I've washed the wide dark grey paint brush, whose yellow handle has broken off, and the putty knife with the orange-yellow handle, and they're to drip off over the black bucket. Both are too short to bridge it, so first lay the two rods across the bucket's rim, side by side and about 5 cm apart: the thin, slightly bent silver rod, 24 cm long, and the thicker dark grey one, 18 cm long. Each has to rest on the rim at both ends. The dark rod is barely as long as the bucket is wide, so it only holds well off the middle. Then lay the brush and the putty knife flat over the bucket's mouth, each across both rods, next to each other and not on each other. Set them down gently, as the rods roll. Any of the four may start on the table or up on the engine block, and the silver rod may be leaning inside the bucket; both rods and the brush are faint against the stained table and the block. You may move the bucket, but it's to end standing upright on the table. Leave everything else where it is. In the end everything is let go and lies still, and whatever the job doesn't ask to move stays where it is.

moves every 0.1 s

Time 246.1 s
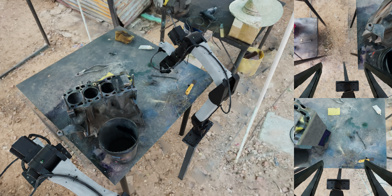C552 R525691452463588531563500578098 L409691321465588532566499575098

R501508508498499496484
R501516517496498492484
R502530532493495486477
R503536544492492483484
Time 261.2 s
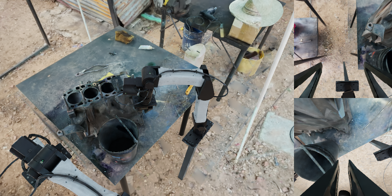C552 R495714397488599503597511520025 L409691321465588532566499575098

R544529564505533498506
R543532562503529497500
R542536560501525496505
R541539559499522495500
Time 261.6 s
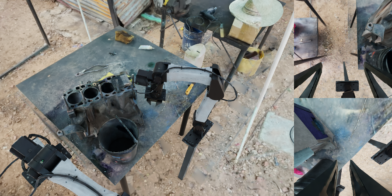C552 R509726418493599508599508486031 L409691321465588532566499575098

R539543555497519494505
R537546551494517494500
R532549543492514495500
R528552538491511496500
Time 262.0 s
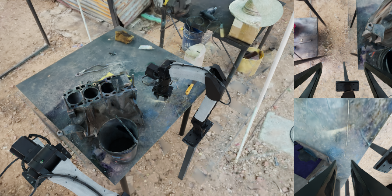C552 R520740436497600505593504463035 L409691321465588532566499575098

R521553526491507496500
R516550517492504496500
R510540506494501497500
R507533501496500498500
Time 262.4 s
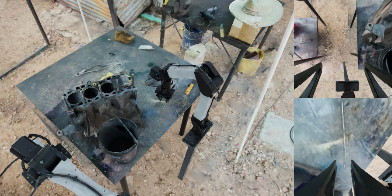C552 R524754443499600501590501457035 L409691321465588532566499575098

R504521498497499498500
R504513499497500498500
R503508499497500498500
R503508500497500498500
R503508500497500498500
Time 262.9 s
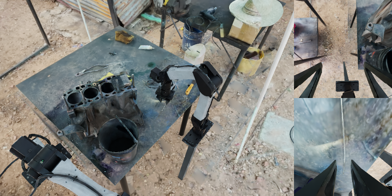C552 R525756442499600500591500458035 L409691321465588532566499575098

R503508500497500498500
R502505500
R501503500
hold
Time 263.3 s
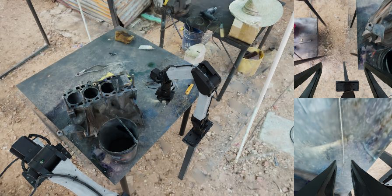C552 R525758442501600498591498458035 L409691321465588532566499575098

hold
hold
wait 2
R501505501
R501510501
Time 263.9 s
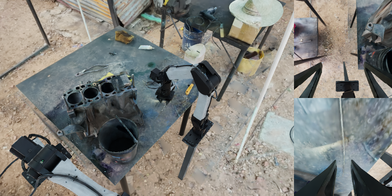C552 R525759443500600498591499458035 L409691321465588532566499575098

R502514500
R502513499
R502510499
R501506499
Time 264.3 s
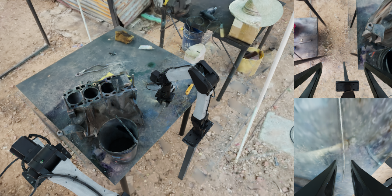C552 R525763443501600498591498458035 L409691321465588532566499575098

R501506499
R501507499
R501509499
R501508499
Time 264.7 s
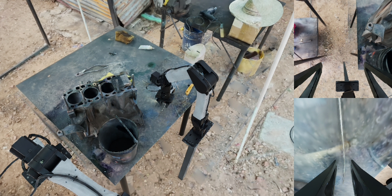C552 R525765443500600498591499458035 L409691321465588532566499575098

R501504499
R501502499
hold
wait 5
R501501499500499500465
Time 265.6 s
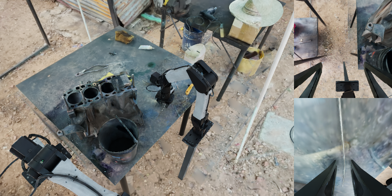C552 R525766443500600498591499458024 L409691321465588532566499575098

R501501499500500500465
R502501498500500499488
R502501498
R502501498
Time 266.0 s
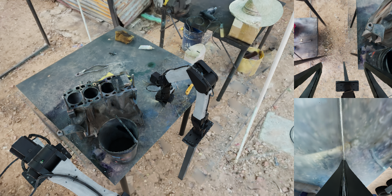C552 R525766443500600498591499458001 L409691321465588532566499575098

R502501498
R502489498
R502477497
R495456492502499501499
R481437493506498507499
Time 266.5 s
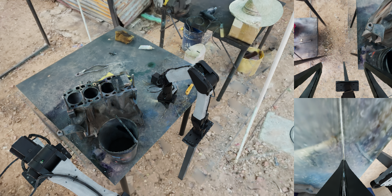C552 R529761437507599492591490459001 L409691321465588532566499575098

R468423491512495512499
R464420485513494514499
R465423476513490514499
R466425473513488515499
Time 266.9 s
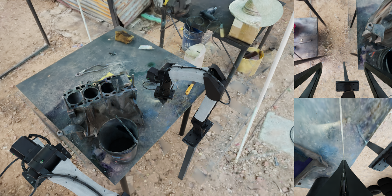C552 R521740428499600499596500471001 L409691321465588532566499575098

R467428469514483515499
R467429467515480516499
R467431464515476515499
R467433463515473515499
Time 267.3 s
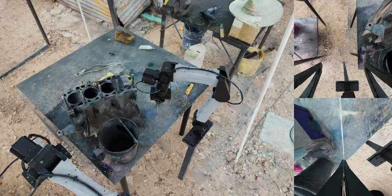C552 R512722414487599508599513499001 L409691321465588532566499575098

R466438461514470514499
R466443460514468512499
R461453459511466508499
R456462458508465505499
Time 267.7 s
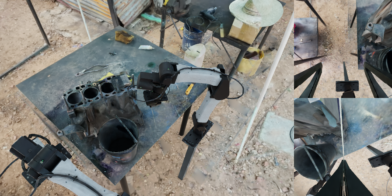C552 R501707398476597510592519535001 L409691321465588532566499575098

R450472455502468502499
R446478452497471501499
R443488450490478501499
R442495447485483501499
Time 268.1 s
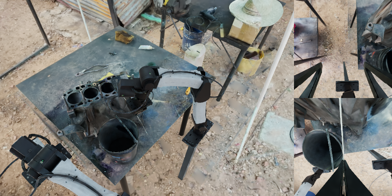C552 R483705384478598501580517558001 L409691321465588532566499575098

R448503450483489502499
R452509452483493502499
R463513461485495503499
R470514468488497504499
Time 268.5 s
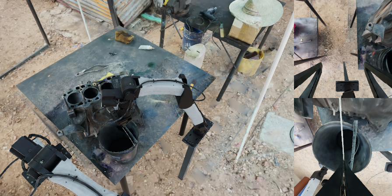C552 R468713373480597486576524560001 L409691321465588532566499575098

R484511479491499503499
R495513486494499501499
R499508490496500500499
R501498492497500501499
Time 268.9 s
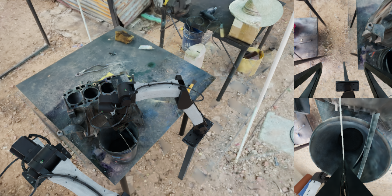C552 R466720370482597483576525560001 L409691321465588532566499575098

R499489492497500503499
R499489493497500504499
R499489493498500504499
R499489493498500504499
R500488494498500503499
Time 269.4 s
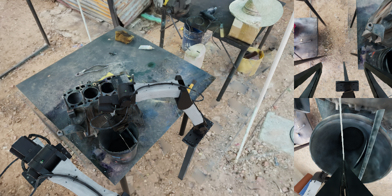C552 R465720369481597482576526559001 L409691321465588532566499575098

R499489497498500503499
R499489499499500503499
R499489499499500503499
R499490500499500503499
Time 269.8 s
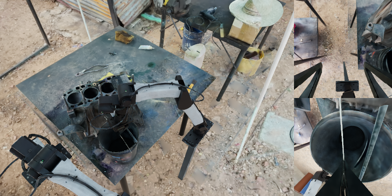C552 R466719368481596481576527559001 L409691321465588532566499575098

R499490500499500503499
R499493500
R499497500
hold
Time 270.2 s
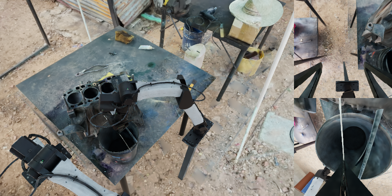C552 R465717368479596480575529559001 L409691321465588532566499575098

R500502501
R500502501
R500502500
R500502501
R500502501
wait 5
R500505500
R500508499
R502509499
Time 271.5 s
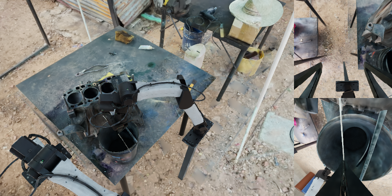C552 R464717368477595480575530559001 L409691321465588532566499575098

R504510500
R504509500
R504508500
R504509501
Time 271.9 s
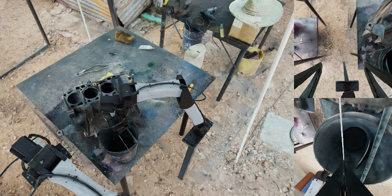C552 R464720368478595480575530559001 L409691321465588532566499575098

R504509501
R504510500
R504510501
R505513501
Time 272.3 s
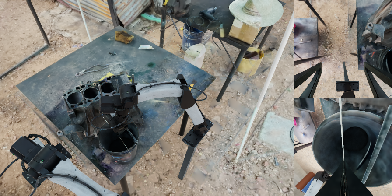C552 R464720368476595479575532559001 L409691321465588532566499575098

R505512501502501497499
R505512502502501496499
R505512502502501496499
R504512502502501496499
R505512502502501496499
R504512502502501496499
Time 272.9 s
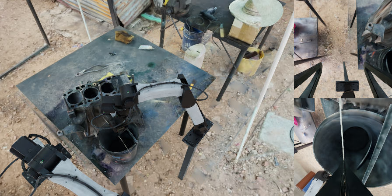C552 R464720368476595478574532558001 L409691321465588532566499575098

R500500500500500500499
hold
hold
hold
R500500500500500500517
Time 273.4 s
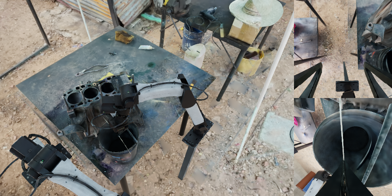C552 R464720368476595478574532558004 L409691321465588532566499575098

R500500500500500500517
R500500500500500500512
hold
hold
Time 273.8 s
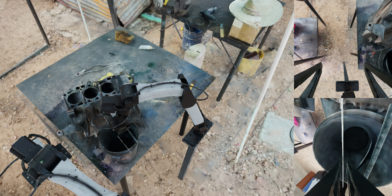C552 R464720368476595478574532558017 L409691321465588532566499575098

hold
R500490500
R500480500
R499467508506502504500
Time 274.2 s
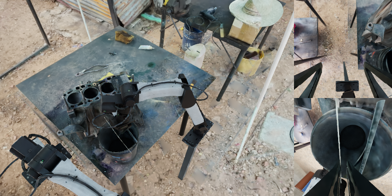C552 R467717368478595479575530559017 L409691321465588532566499575098

R496462516513505509500
R500469529523509511500
R503472539530511513500
R508471548535513514500
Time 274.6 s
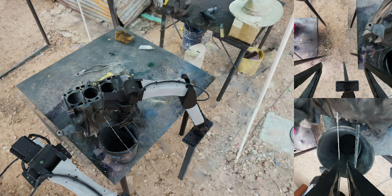C552 R468711375471596501577523560017 L409691321465588532566499575098

R514468555537515515500
R515471558539516515493
R513474558540516515493
R512475558541516515494
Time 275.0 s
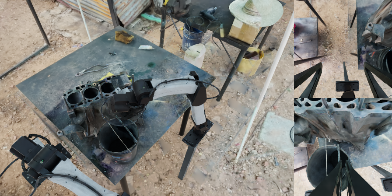C552 R473706389463584538582510556010 L409691321465588532566499575098

R512474559541516514500
R511473559539515514500
R510472557538515513500
R507476555532513511500
